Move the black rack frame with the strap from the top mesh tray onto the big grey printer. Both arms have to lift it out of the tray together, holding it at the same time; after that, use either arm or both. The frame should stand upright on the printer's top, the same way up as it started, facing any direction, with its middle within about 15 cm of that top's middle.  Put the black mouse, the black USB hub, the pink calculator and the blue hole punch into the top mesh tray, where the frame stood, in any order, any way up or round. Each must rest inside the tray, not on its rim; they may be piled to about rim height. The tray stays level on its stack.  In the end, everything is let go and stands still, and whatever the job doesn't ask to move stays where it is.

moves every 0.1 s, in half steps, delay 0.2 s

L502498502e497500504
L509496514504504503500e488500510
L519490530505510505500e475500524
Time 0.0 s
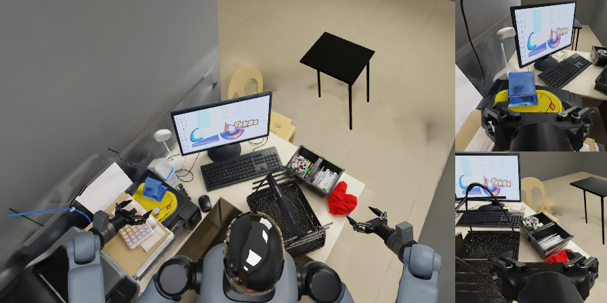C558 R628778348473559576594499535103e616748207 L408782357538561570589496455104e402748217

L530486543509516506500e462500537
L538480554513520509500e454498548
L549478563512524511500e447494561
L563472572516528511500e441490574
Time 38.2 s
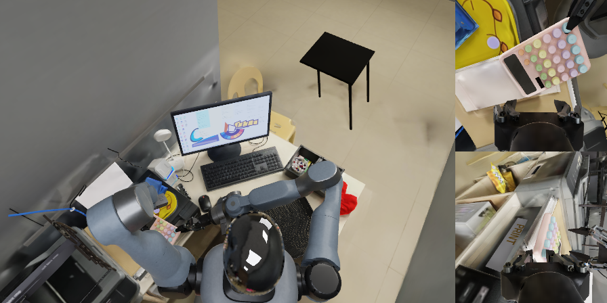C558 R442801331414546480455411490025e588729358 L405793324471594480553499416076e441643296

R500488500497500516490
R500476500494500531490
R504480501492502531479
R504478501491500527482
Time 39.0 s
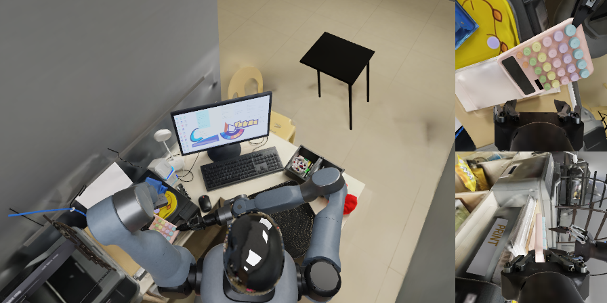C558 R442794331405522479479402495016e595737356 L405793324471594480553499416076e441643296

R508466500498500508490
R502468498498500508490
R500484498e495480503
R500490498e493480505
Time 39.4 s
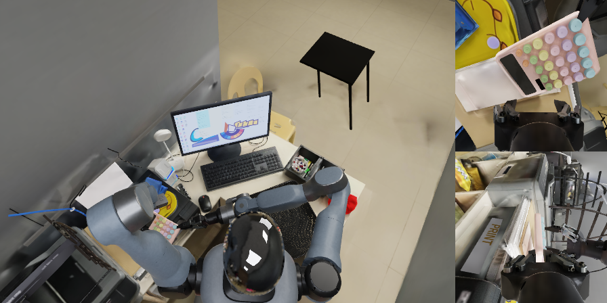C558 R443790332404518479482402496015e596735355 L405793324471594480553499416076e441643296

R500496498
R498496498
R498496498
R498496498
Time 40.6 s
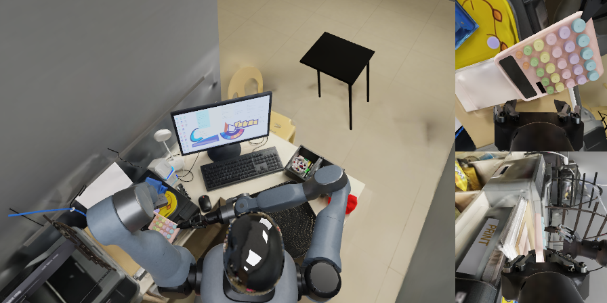C558 R444788332404516479484401496015e597732355 L405793324471594480553499416076e441643296

R644516536484528507490e593450451
R633498528486528509490e583454449
R587492511491520506490e554470462
R535496501498508502490e522488484
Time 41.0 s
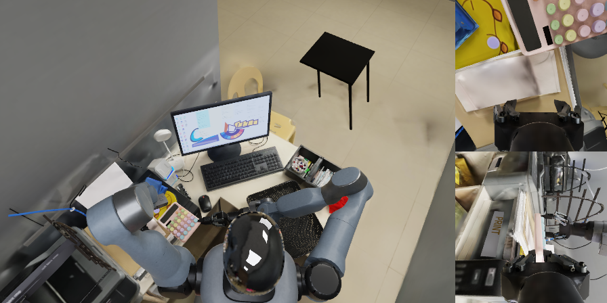C558 R464790338401510492489401505015e609725349 L405793324471594480553499416076e441643296

R505498495
R500500498
hold
hold
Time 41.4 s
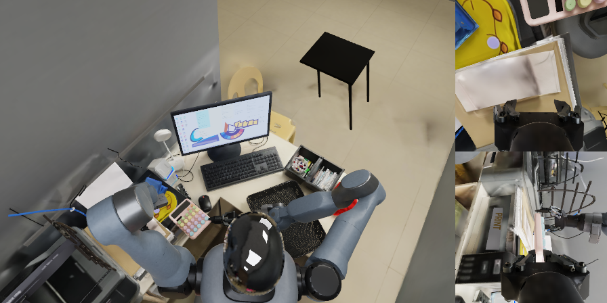C558 R475789340400508500492401510015e617721344 L405793324471594480553499416076e441643296

R512506511498504500490e507500495
R549522542496520499490e527500479
R603546577496540497490e551500457
R657566594497556495490e570500436
R701576589497564493490e579500418
R734580564498570489490e582500402
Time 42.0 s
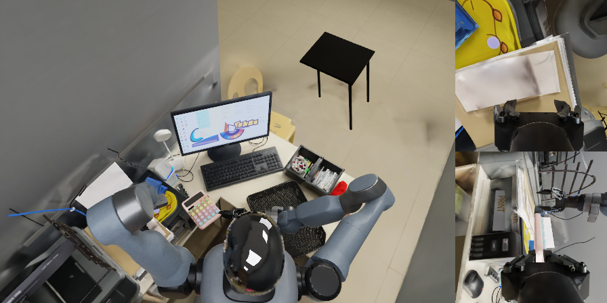C558 R490795352403508521495401513015e624721338 L405793324471594480553499416076e441643296

R749578531499572485490e579502391
R739568488499568485490e569504389
R713554454499558485490e554506392
R672542436499548485490e541506404
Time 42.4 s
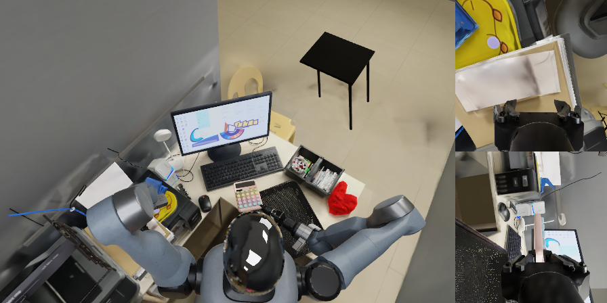C558 R539810364426514566494401515015e640721318 L405793324471594480553499416076e441643296

R624528441498536487490e527506426
R568516456500520492490e515502454
R524506482501506496490e505502483
R503502496
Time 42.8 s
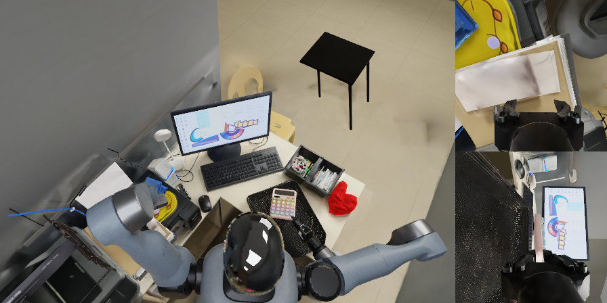C558 R571817353452520586490402518015e648722300 L405793324471594480553499416076e441643296

hold
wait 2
R500514500496500499490
R500526502495500497490
R499530504495500497490e506514479
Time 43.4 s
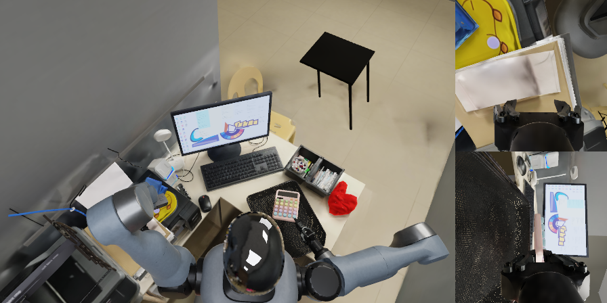C558 R572818352454521586490402518015e649723298 L405793324471594480553499416076e441643296

R500530502495500497490e507514475
R504518503
R502518502496500497490
R502526502495500497490
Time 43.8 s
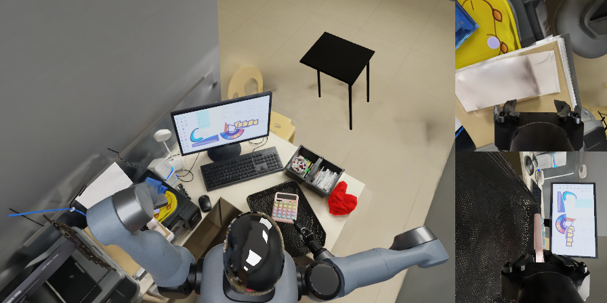C558 R572824352454525585488403522015e649725296 L405793324471594480553499416076e441643296

R500524502e500510500
R500524502496500497490e500512500
R502526502495500497490
R500518502495500497514
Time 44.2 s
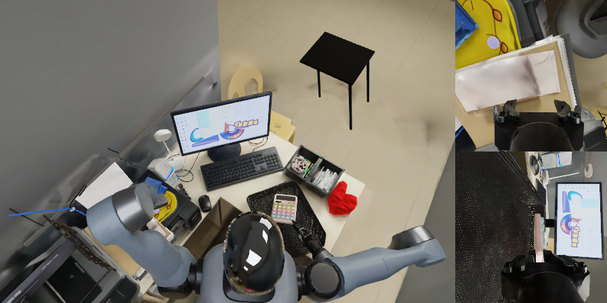C558 R572828352455528585486404525015e649727297 L405793324471594480553499416076e441643296

R500510502
R500508502496500497512
R500508502
R500506502498500500516
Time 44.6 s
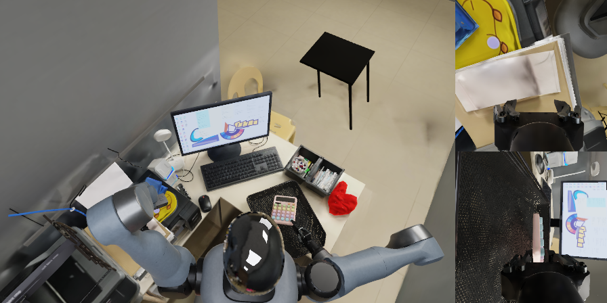C558 R572832352455532584485405528027e649728298 L405793324471594480553499416076e441643296

R500508500496500499515
R500516502493500496513
R498522502491502494505
R496526501489500494500
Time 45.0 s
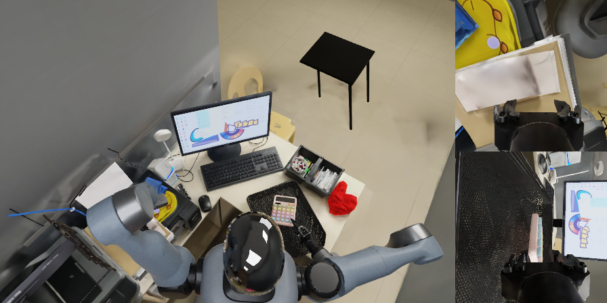C558 R572833353455533583484406529041e648728299 L405793324471594480553499416076e441643296

R496526501489500496500
R504512493495500497500
R508500481
R513496476
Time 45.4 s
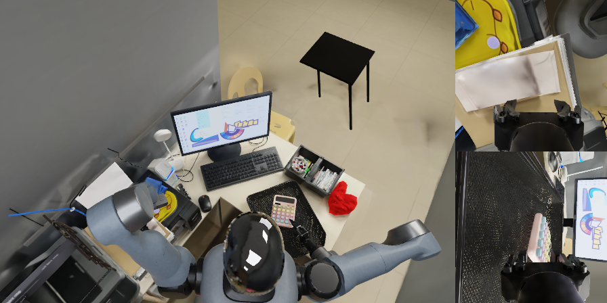C558 R572838353457541580480409536046e648727302 L405793324471594480553499416076e441643296

R513494476
R512492478
R511490478
R507482485498502502514e509480465
